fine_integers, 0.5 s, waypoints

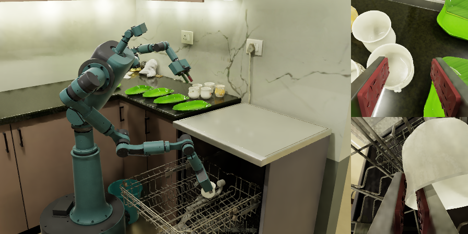R 533 -214 -251, 37 28 -89, -29 94 17, 8. L 379 482 118, 58 -33 -74, -50 -87 0, 36. Camera 520 -1715 671, -10 93 -34, 99 10 0
53310,-21351,-25125,-3518,26782,3239,777,37860,48221,11779,26792,-7119,10239,3556

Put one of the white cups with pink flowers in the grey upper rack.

53508,-21243,-27034,-3415,26707,3313,2908,39520,47454,7575,26803,-7139,10249,3592
